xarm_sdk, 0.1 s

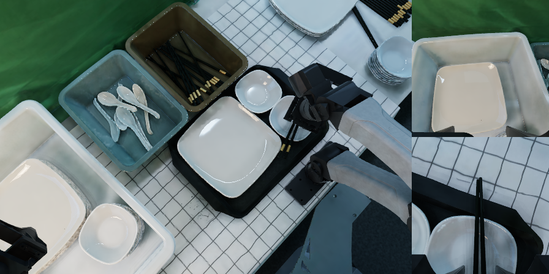R 136 -351 43, 13 -35 -93, -95 -32 -1, 43. L 341 290 254, 74 -2 -67, -3 -100 0, 73. Camera 149 3 778, 18 -19 -97, -70 -71 1
right.set_servo_cartesian([136.3, -351.0, 42.7, -179.1, -22.1, -71.5])
right.set_gripper_position(489)
left.set_servo_cartesian([340.9, 289.9, 253.6, 179.8, -48.2, -1.5])
left.set_gripper_position(843)

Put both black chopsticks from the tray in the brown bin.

right.set_servo_cartesian([137.0, -352.2, 38.5, -179.7, -21.9, -71.0])
right.set_gripper_position(490)
left.set_servo_cartesian([340.8, 289.9, 253.5, 179.8, -48.1, -1.5])
